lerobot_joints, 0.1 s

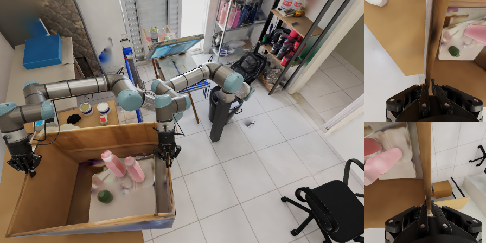R joints -156 -47 35 -106 -59 -45, -595 410 404, -64 15 -76, -24 -97 1, 13. L joints 192 -51 35 -91 -57 -61, -443 1007 422, -59 12 -80, -20 -98 -1, 11. Camera -933 462 1247, 53 -19 -82, -33 -94 0
{"right_j1.pos": -156.4, "right_j2.pos": -46.9, "right_j3.pos": 34.9, "right_j4.pos": -105.7, "right_j5.pos": -58.5, "right_j6.pos": -44.5, "right_grip.pos": 15, "left_j1.pos": 192.1, "left_j2.pos": -50.8, "left_j3.pos": 34.7, "left_j4.pos": -90.8, "left_j5.pos": -56.8, "left_j6.pos": -61.3, "left_grip.pos": 13}

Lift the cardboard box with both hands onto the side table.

{"right_j1.pos": -156.9, "right_j2.pos": -43.9, "right_j3.pos": 30.5, "right_j4.pos": -104.4, "right_j5.pos": -58.8, "right_j6.pos": -44.2, "right_grip.pos": 0, "left_j1.pos": 191.9, "left_j2.pos": -48.3, "left_j3.pos": 31.6, "left_j4.pos": -90.3, "left_j5.pos": -56.4, "left_j6.pos": -60.9, "left_grip.pos": 1}
